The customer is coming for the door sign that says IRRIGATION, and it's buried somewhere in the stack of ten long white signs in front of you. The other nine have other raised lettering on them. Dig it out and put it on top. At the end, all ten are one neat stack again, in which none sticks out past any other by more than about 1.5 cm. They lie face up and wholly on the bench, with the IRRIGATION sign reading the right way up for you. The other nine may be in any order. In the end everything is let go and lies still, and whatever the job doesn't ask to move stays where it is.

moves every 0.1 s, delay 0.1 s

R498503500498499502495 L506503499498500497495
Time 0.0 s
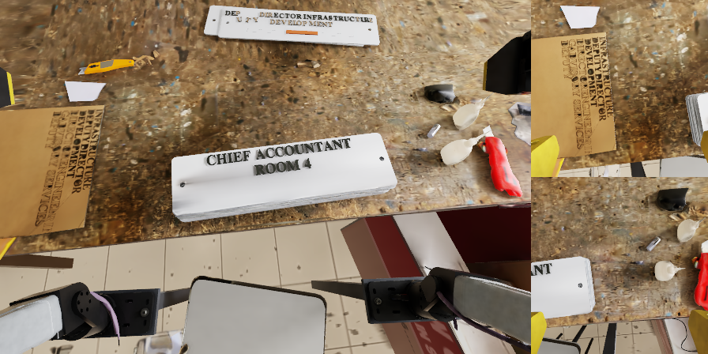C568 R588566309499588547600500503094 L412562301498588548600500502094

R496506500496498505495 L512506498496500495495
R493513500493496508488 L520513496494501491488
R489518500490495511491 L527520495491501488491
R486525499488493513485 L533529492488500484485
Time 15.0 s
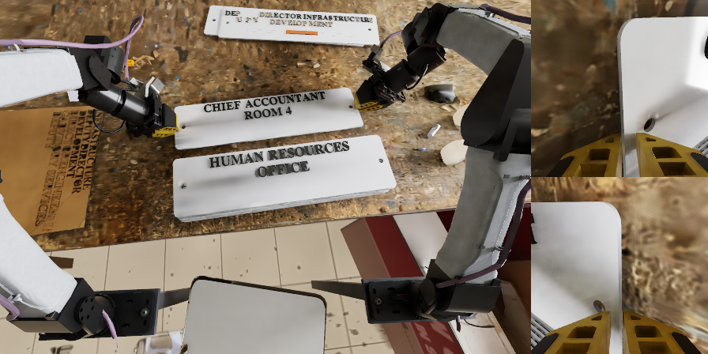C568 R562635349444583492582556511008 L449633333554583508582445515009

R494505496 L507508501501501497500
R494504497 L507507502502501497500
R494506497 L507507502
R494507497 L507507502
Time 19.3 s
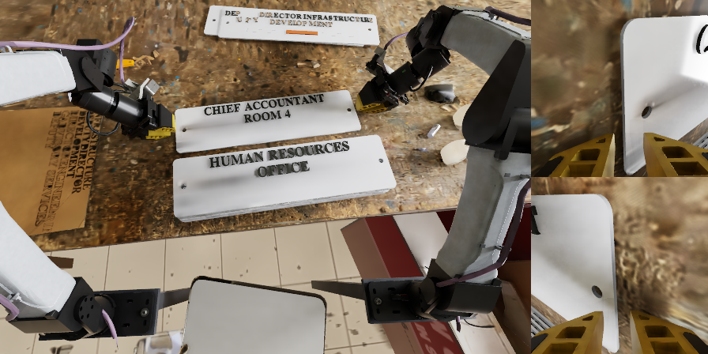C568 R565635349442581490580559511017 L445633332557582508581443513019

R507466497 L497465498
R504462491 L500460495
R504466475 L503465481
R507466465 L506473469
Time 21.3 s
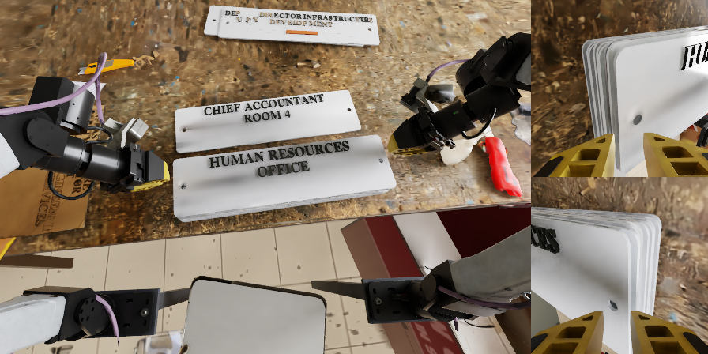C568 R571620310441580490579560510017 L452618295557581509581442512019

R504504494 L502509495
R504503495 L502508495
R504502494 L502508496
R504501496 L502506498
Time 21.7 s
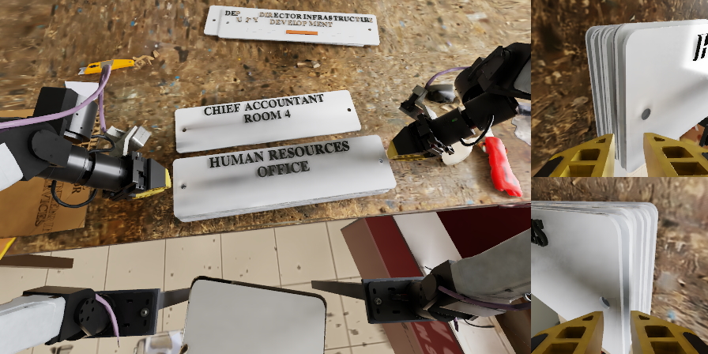C568 R572622308441580489579560509017 L453620292557582508581442513019

R504499498 L502505500
R503498500 L501503502
R502497500 L501503502
R502497500 L501503502
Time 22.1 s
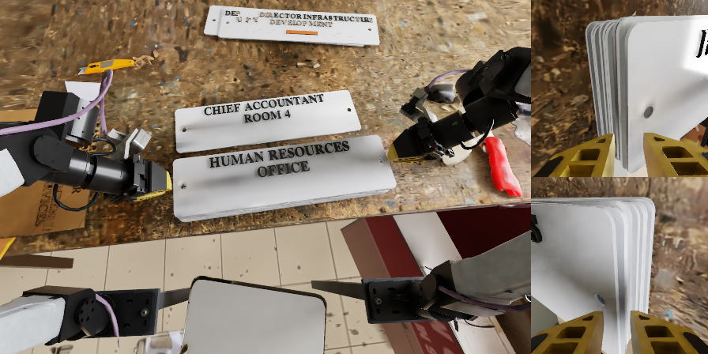C568 R572623307441580490580560510017 L453620291557582508581442513019

R502497500 L501503502
R502498499 L501503501
R501499499 L500503501
R501499499 L500503500
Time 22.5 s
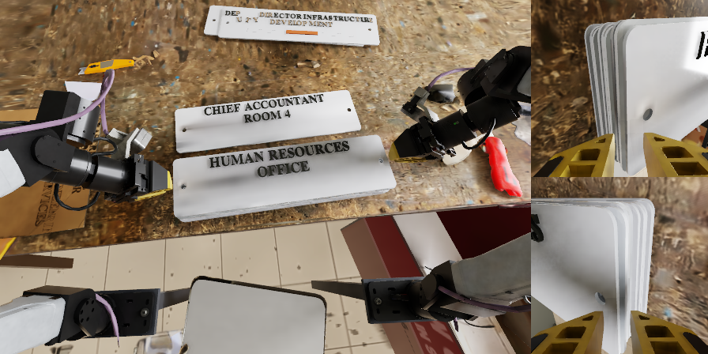C568 R572622307442581491580559511017 L453620292557582509581442512019

L500502500
L500502500
hold
hold
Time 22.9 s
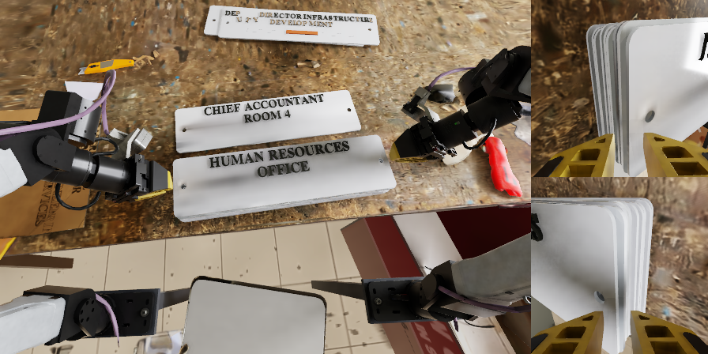C568 R573622307442581491580559511017 L453621292557582509581443512019

hold
hold
R496504500 L504504501
R493509501 L507508503
R493512501 L506512502
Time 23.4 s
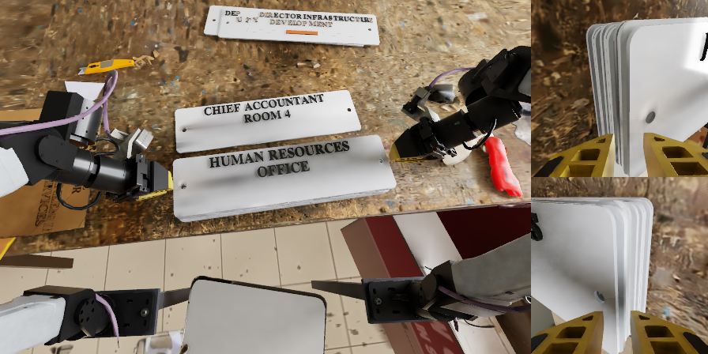C568 R573623307442581491580559511017 L454622292557582508581443512019

R495513503 L503513502
R496512505 L500510502
R496512505 L500508502
R496510504 L500506501
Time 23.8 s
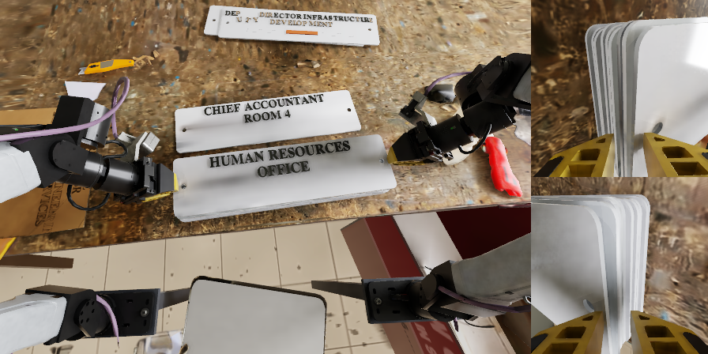C568 R572625307442581491580558512017 L455625292557582508581443512019

R496509503 L500506501
R491507503499501501491 L504504501500500500490
R486504502499501501491 L508502501500500500490
R486504502499501500494 L509502501500500501495
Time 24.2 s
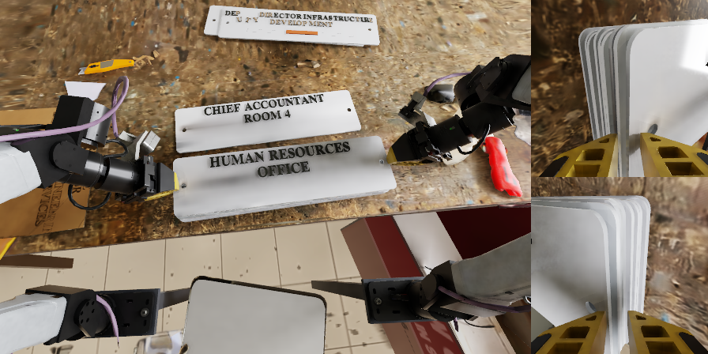C568 R572625307442581492580559512011 L456624293558581509580441512014

R488506502 L510502501
R489507501 L510502501
R490506501 L510502501
R490505501 L510500501
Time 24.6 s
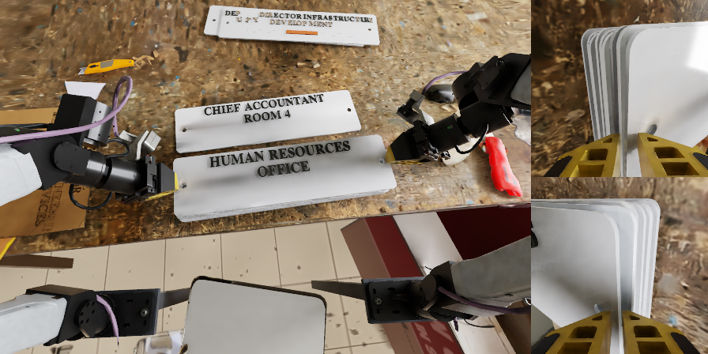C568 R570624307442581493580558511007 L456624293555583509582444513011

R490504501 L510499501
R490499501 L510495501
R490494501 L510490501
R490487501 L510482501500501497500
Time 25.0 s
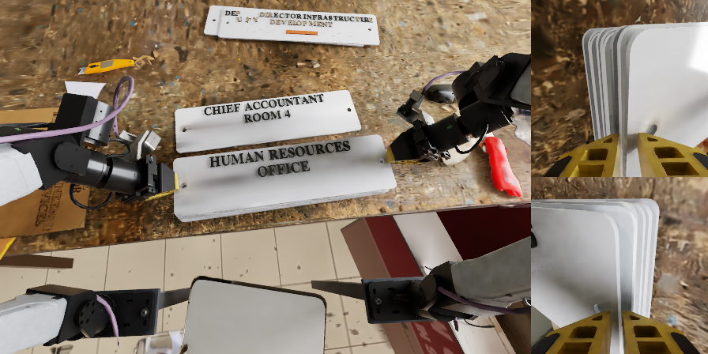C568 R570624307443582493581558511007 L456624293554584509582445514011

R490480501 L510475501500501496500
R490481501498500503500 L509476501501501496500
R489483500498500503500 L508479503502501495500
R488489499498500504500 L508483503503501495500
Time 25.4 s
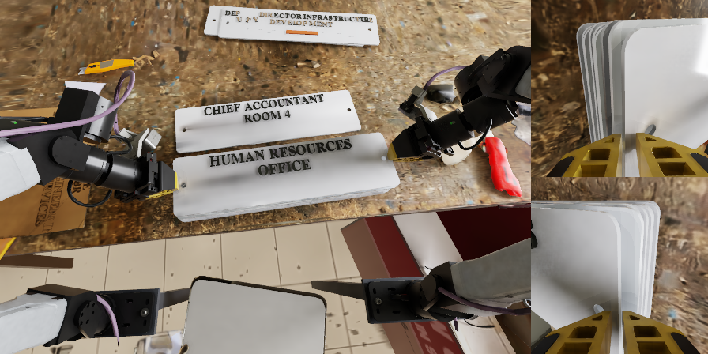C568 R571622307444583492582556512007 L456622292553584507583446515009

R489491499498500504500 L508485503503501495500
R489491500499500504500 L508485505503501495500
R489491501499500504500 L508485505504501495500
R489492501499500504500 L508486505504501495500
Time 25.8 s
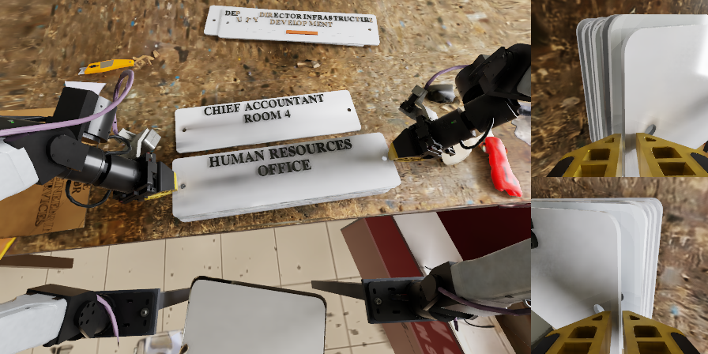C568 R571621307444583492582556511007 L456621292553585506583447515009

R490494499499500504500 L508488505504501495500
R490496497498500504500 L507491504503502495500
R491497496498500504500 L507494505502502496500
R491497496498500504500 L507494504502502496500
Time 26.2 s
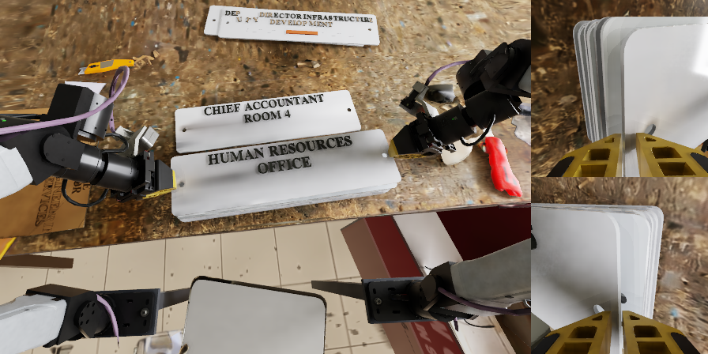C568 R570620308445583493582556512007 L456619292553584507583446515009

R491497495498500504500 L507495504502502496500
R491497496498500504500 L507496504503502496500
R491497495498500504500 L507496504503502496500
R491498495497500504500 L507496504503502496500
R491498495497500504500 L507496504503502496500
R491498495497500504500 L507496504503502496500
R491498495497500504500 L507496504503502495500
R491498496497500504500 L507496504503502495500
R491498495497500504500 L507496504502502495500
R491498495497500504500 L507496504502502496500
R489492504497500504500 L506490512503502495500
R488486513498500504500 L504485521503502495500
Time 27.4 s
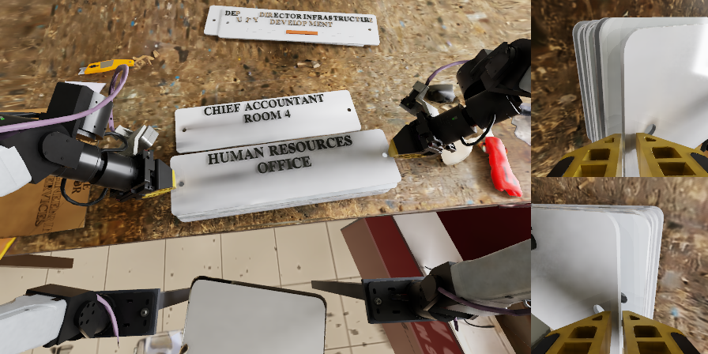C568 R570619309445583493582556512007 L456619292553584507583447515009

R485487526497499504500 L501486535503501495500
R483495533495499505500 L499492541501502496500
R484505522493499505500 L501499529499502496500
R484507522493500505500 L501501528499503495500
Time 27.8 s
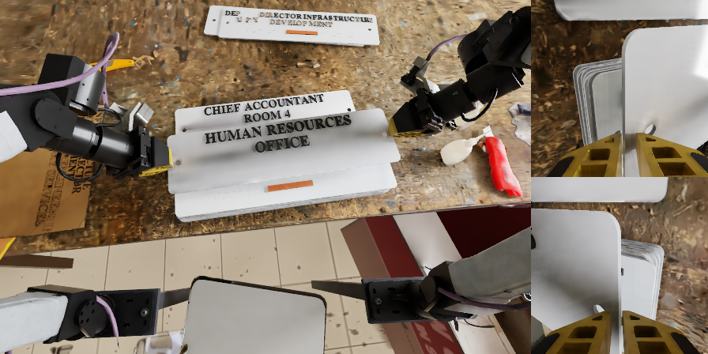C568 R569614319446584496583554514007 L455614303553584511583446514009

R484505525494500505500 L500501530499503495500
R483504530495500505500 L500501533499503495500
R483506534496499505500 L500502535500503495500
R483506534495500506500 L500503533498503495500
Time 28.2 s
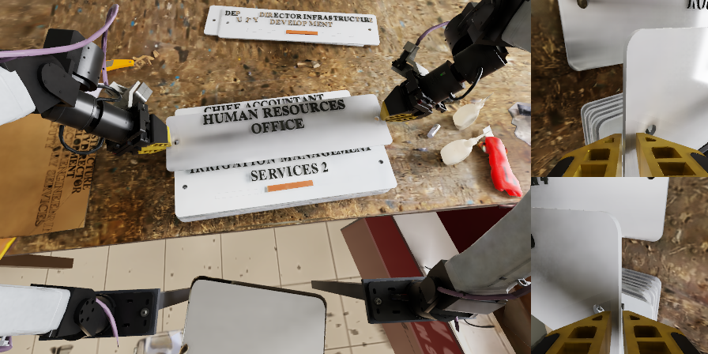C568 R567615329446584494583554513007 L452614314552584511583447515009

R483506535496500506500 L500503531498503495500
R482510536497500506500 L499508533498503495500
R481513536497499506500 L498512531498503495500
R482514531497499506500 L499514525498503495500
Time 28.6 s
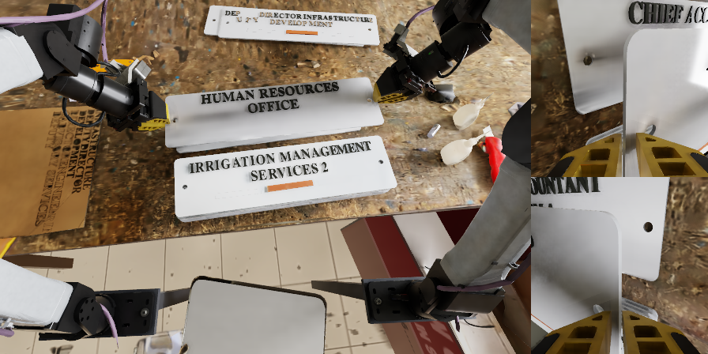C568 R565615341446584494583554513007 L450614328553584513583446514009

R484523522496499506500 L501523515497503495500
R487528511495500505500 L504528505496504496500
R489531507496500505500 L505530503496504496500
R489528508497500505500 L505528503497503496500
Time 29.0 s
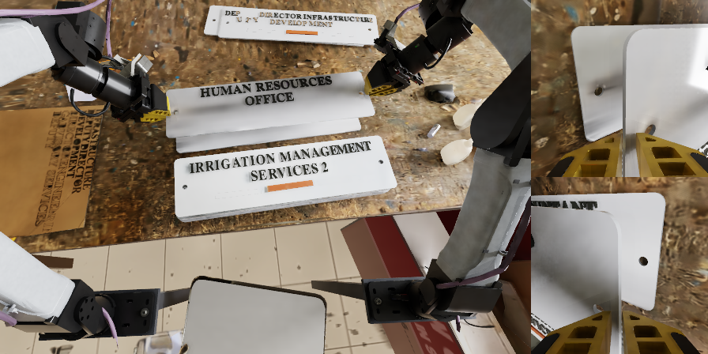C568 R563619348446584492583555512007 L448619334553584512583446515009

R489526508499499505500 L506523502498503496500
R489525507500499505500 L506520501499503496500
R489523507501499505500 L506519499499503496500
R489523506501499505500 L506520497499503496500
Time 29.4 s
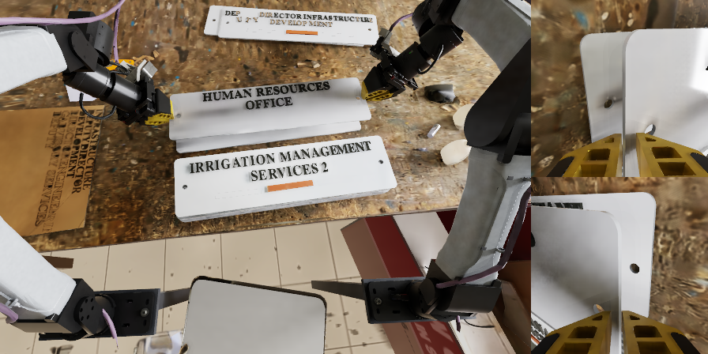C568 R563624349446583490583555510007 L448623335553584511583446515009

R489524505500499505500 L506521495498503496500
R489524504500499505500 L506524492497503496500
R489525503500499505500 L506525491496503496500
R489523503500499505500 L506522490496503496500
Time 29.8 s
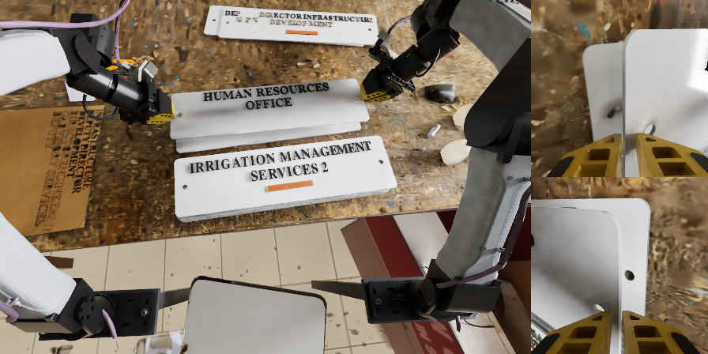C568 R563626349446584491583555510007 L448625337553584513583445513009

R489519503500499505500 L506518491496503496500
R489516504500499505500 L507515491496503496500
R489515504500499505500 L507515490496503496500
R489515503500499505500 L507515490496503496500
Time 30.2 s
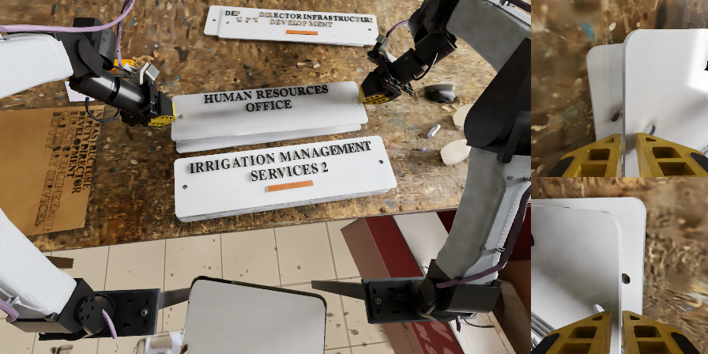C568 R563628349446583491583555510007 L448626337553584513583445513009

R489515503500499505500 L507515490496502496500
R489513502500499505500 L506513490496502496500
R490508502500499504500 L506507493497502496500
R491501501500499504500 L506501497499502497500
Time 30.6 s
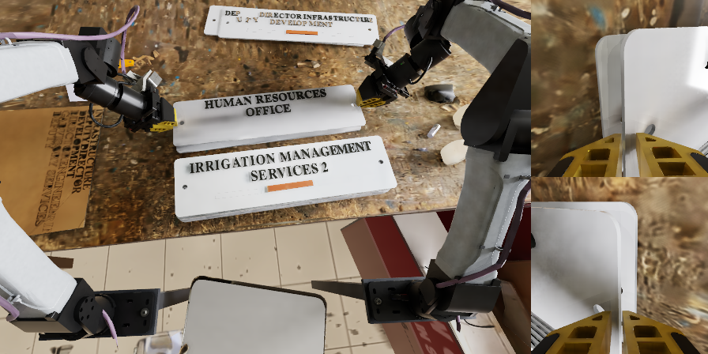C568 R562632349445583491582556510007 L448630335554584510582445514009

R492497501501499503500 L506497499500501497500
R492495500500499503500 L506496499500501497500
R493495499500499503500 L506496499500501497500
R493495499500499503500 L506496499500501497500
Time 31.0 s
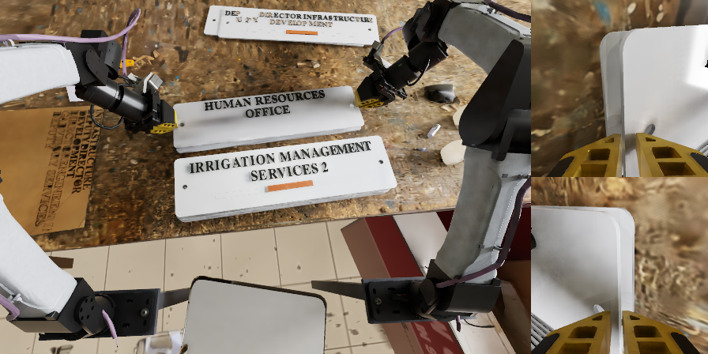C568 R562633350444583491582556510007 L448631335554584509582445514009

R493495499500499503500 L506496499500501497500
R493495499500499503500 L506496499500501497500
R493495499500499503500 L506496499500501497500
R493495499500499503500 L507496499500501497500
R493495499500499503500 L506496499500501497500
R493498499500499503500 L506499498500501497500
R493502499500499503500 L507503498500501497500
R493505498500499503500 L507506498500501497500
R493508497499499503500 L506508498500500497500
R493509497499499503500 L506508499
R493508498499499503500 L506507500
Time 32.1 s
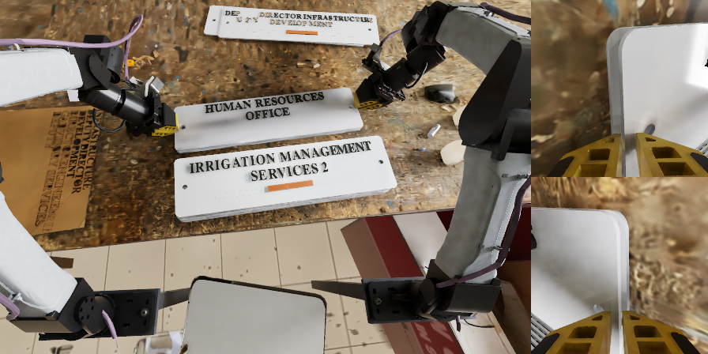C568 R562635350444583491582556510007 L448634334554583509582445514009

R493506498500499503500 L506505502
R493506497 L506505501
R494506497 L506504500
R494506497 L506504500
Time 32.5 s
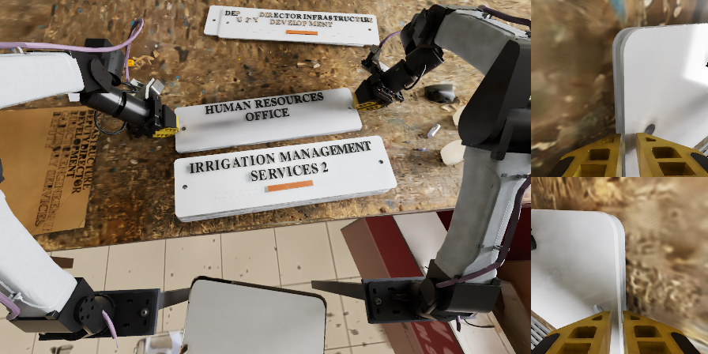C568 R562636350443582492581557511007 L448635334555583510582444514009

R498504497 L502503500
R502503498 L498502499
R505503498499498501511 L495501498499501499510
R508502499499498501511 L492500498499501499510
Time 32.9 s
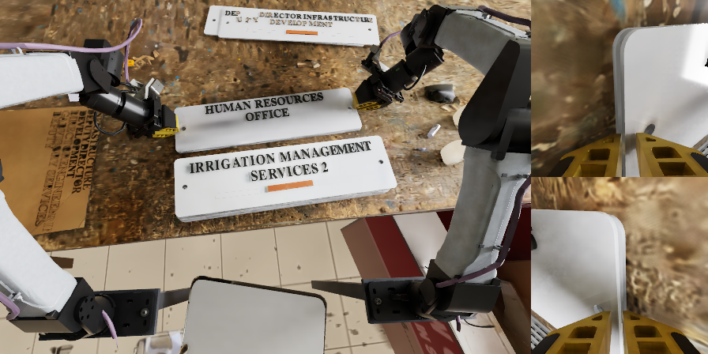C568 R562636350442581492581558511009 L448635334557582510581443513011

R510502499499499499506 L491501498499500501506
R514499500499499497500 L488498499499499503500
R516494500499500497500 L487493498499499504500
R516494500499500497500 L487493499499499504500
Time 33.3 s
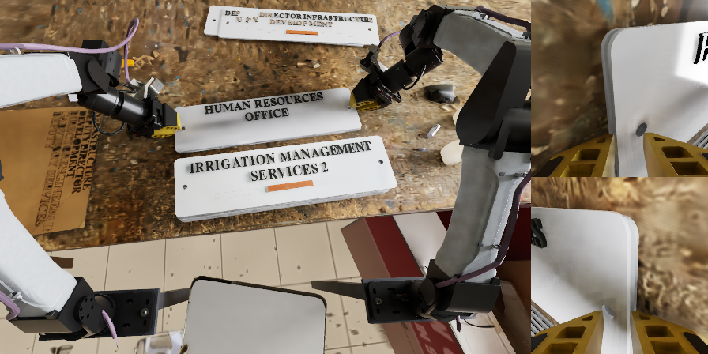C568 R560635350440579491578561511017 L449634334560579510579439512019

R517495500500500496500 L487494499499499505500
R517497501501500495500 L488494501500498505500
R518498501501500495500 L488494502500498505500
R518498502501500495500 L488495502500498505500
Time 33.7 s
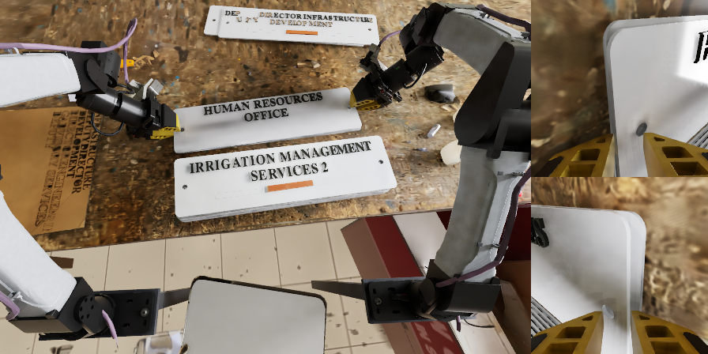C568 R560634350439578489578562511017 L448634333560579508578439512019

R518498502501500495500 L488494502500498505500
R517499502501501495500 L489495502500498505500
R517502502501501495500 L490497501500499505500
R514503501501501495500 L491498501500499505500
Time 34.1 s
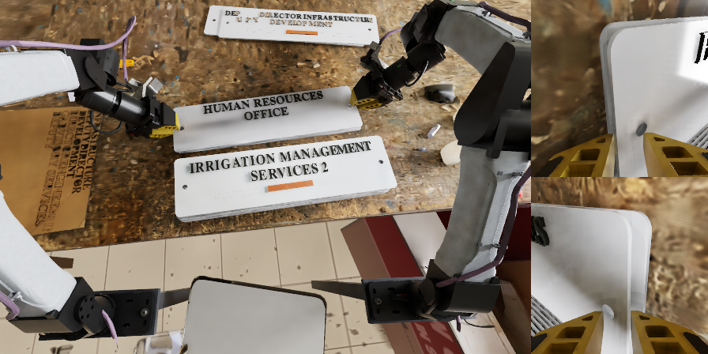C568 R560633350439578489577562512017 L448633333561579508578439512019

R513503501501501495500 L492499501501499505500
R511503502501500496500 L492500501501499504500
R508503501501500496500 L493501500501499504500
R505502501501500497500 L495504499500499503500
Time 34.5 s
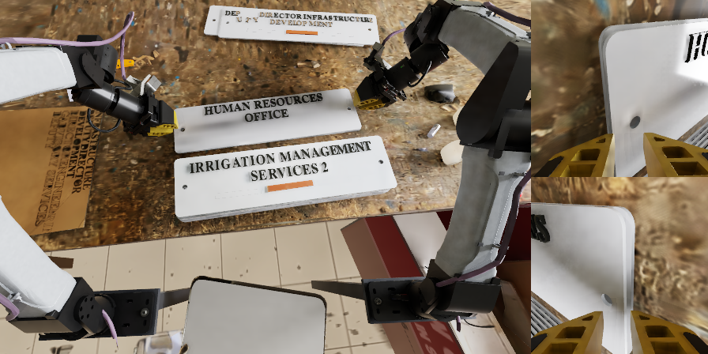C568 R563633350440579489579561511017 L447631334559580509580441512019

R502501501 L497505499
L499504498
L500503498
L500503498
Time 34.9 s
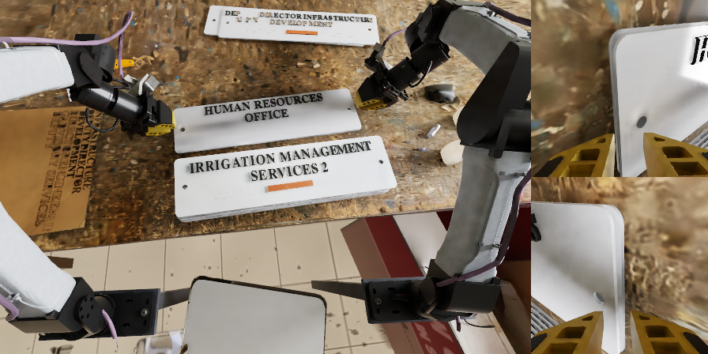C568 R564634350442581489580559512017 L446632334557582510581442512019

L501502498
L501502499
hold
R499498500
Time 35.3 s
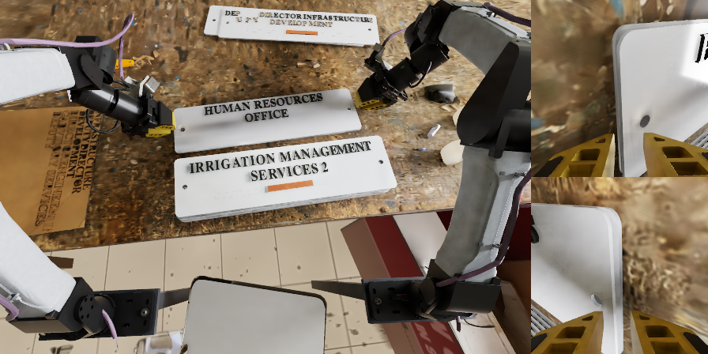C568 R564634350442581490580559512017 L446632334557582509581443512019

R499497501
R499497501
R499497501
R499497500 L504493498500502500500
R499497501 L508486496500504501500
R500497501 L515479492502510503500
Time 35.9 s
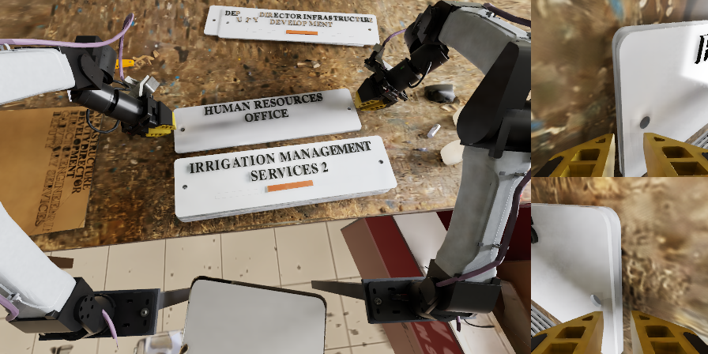C568 R564634350442581490580559511017 L446632333557582509581443512019

R500497500 L519473491504516506500
R500497500 L526471490506522508500
R499497500 L528473487507524509500
R499498500 L528479483506525510500
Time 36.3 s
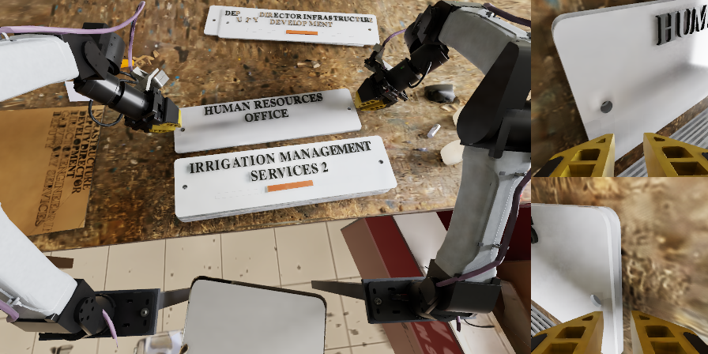C568 R564634350442581490580559511017 L453625332554584505584446498019

R500498501 L527482481506525510500
R500498500 L528484482506525510500
L528485483507525510500
L528486483507525511505
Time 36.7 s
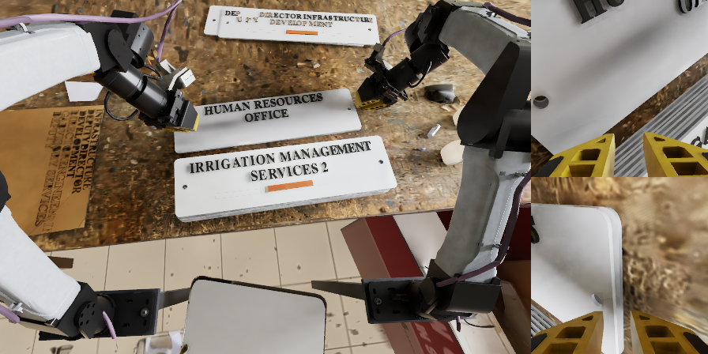C568 R564634350442581490580559511017 L464621326547588497585454474019

L528486484507525511505
L528487484508525511500
L528489484508525510500
L527492484507525511500
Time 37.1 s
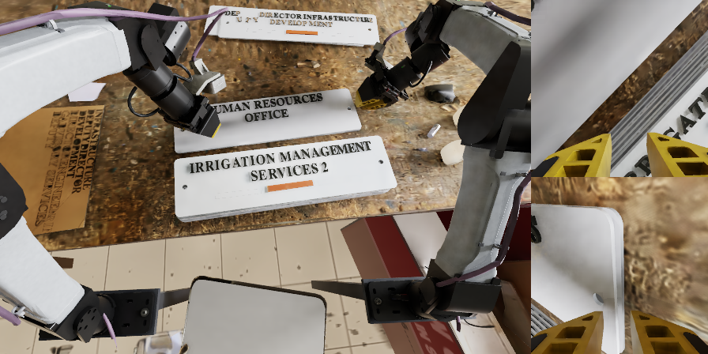C568 R564634350442581490580559512017 L475617321537593494579465450023

L527493484507525511500
L528495486507525511500
L528500485505525512500
L527505484504525513505
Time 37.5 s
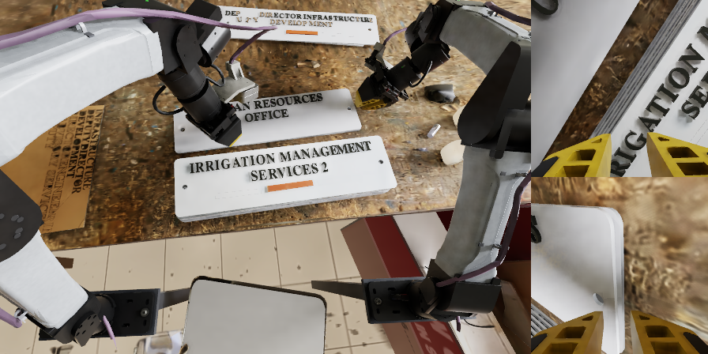C568 R564634350442581490580559512017 L486612316528596495566476429023

L527509484504524513505
L525511483504524514500
L526510484504524513500
L527510486505525513500
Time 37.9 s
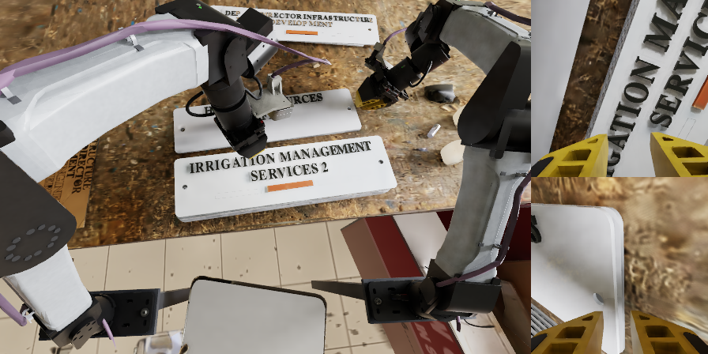C568 R564634350442581490580559511017 L498612310518598495548487413028

L525511487505523513500
L515512490503518511500
L511512492502515511500
L509512493502513510500
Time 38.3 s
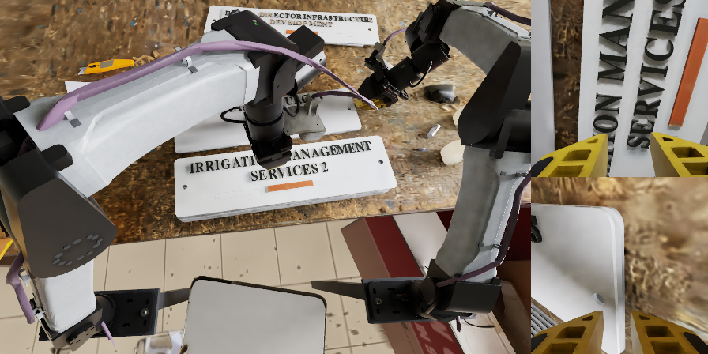C568 R564634350442581490580559511017 L508613305510599499529496404028

L510512495502513509500
L507512495501511508500
L507512494500508507500
L506511495499505506500
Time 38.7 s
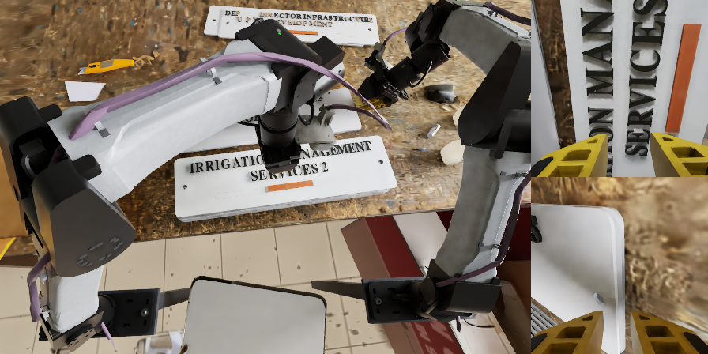C568 R564634350442581490580559511017 L511614304505600501519500402028

L506512496499504506500
L506512495499504505500
L506513494499504505500
L506513494499503505500
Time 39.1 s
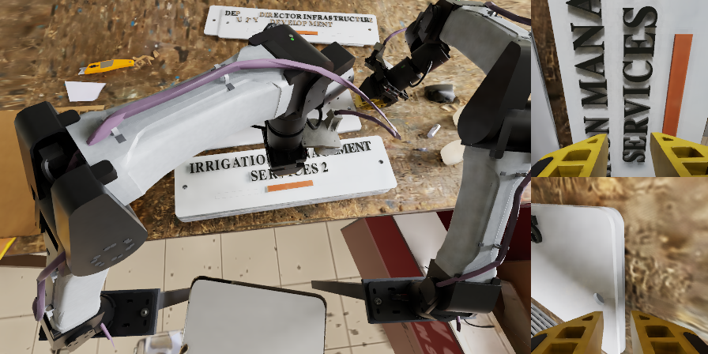C568 R564634350442581490580559511017 L513614303504600502516501401028

L504512496499503505500
L502511498499502505500
L500510499499501504500
L499509499499501504500
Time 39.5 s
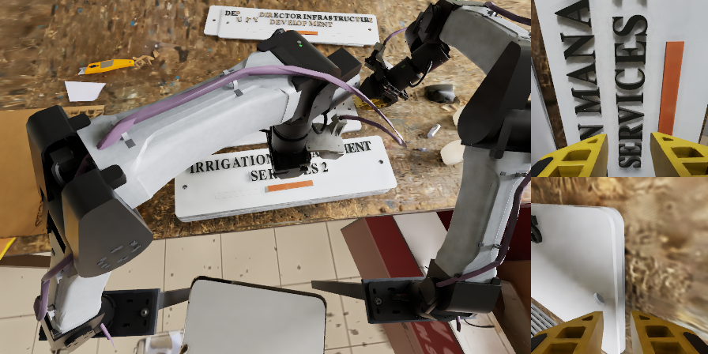C568 R564634350442581490580559511017 L515615302503600502515502401028

L499510499498501504500
L500510499498501504500
L500509499499501503500
L499506498
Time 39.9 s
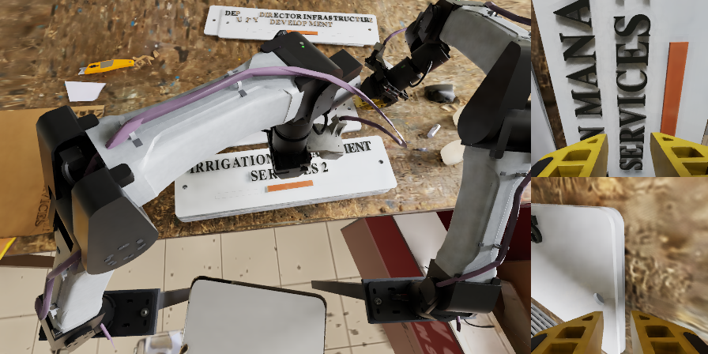C568 R564634350442581490580559511017 L515616303501600501515501401028

L499501498
L499501498
L498501499
hold
hold
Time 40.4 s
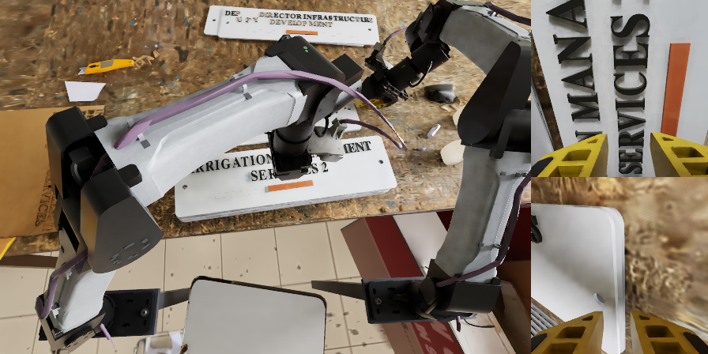C568 R564634350442581490580559511017 L515617302500600501514501401028

hold
hold
L501498500
L501497501
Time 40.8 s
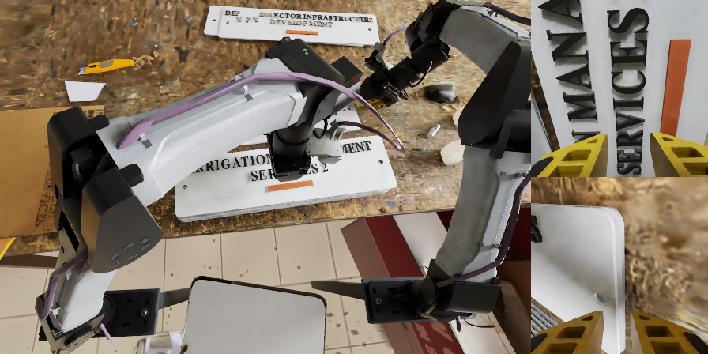C568 R564634350442581490580559511017 L515618302499600501514501401028

L501497501
L502502500
L504507499
L504507499
L505508500
L505508501
L504508501
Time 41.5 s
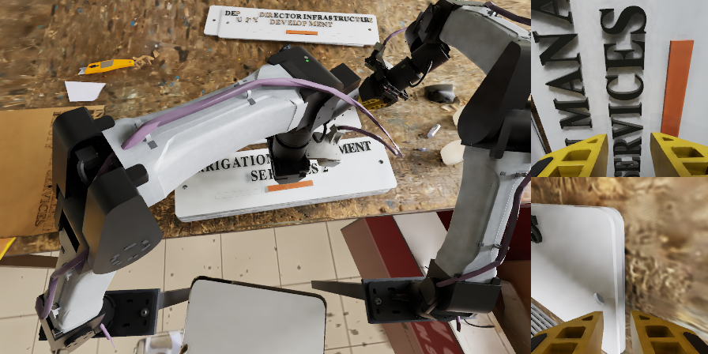C568 R564634350442581490580559511017 L515621301498600500514500401028

L504507502
L504506502
L504506502
L504505501
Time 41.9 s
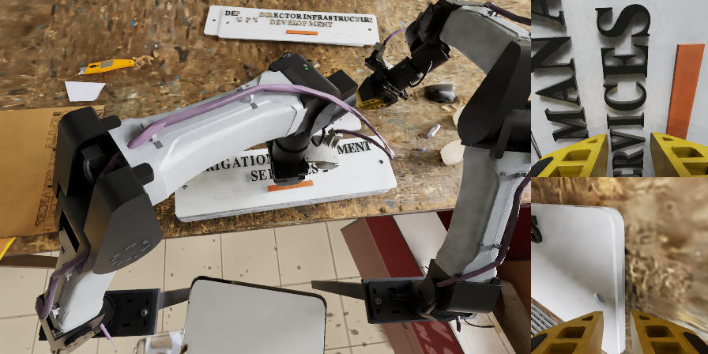C568 R564634350442581490580559511017 L515624301498600500513500401028

L504503502
L504504502
L504504502
L504504502
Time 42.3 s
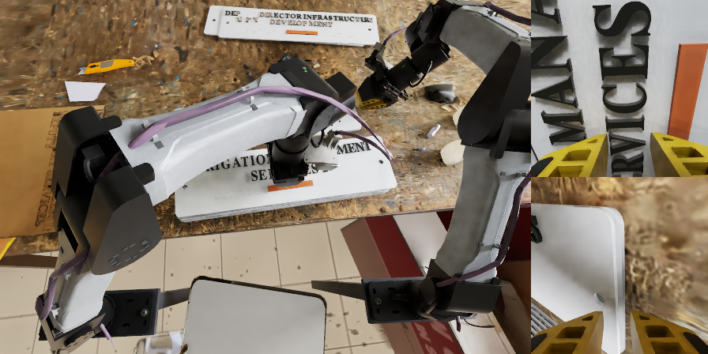C568 R564634350442581490580559511017 L514624301498600500513500401028

L504504502
L504504502
L504504501
L503504501
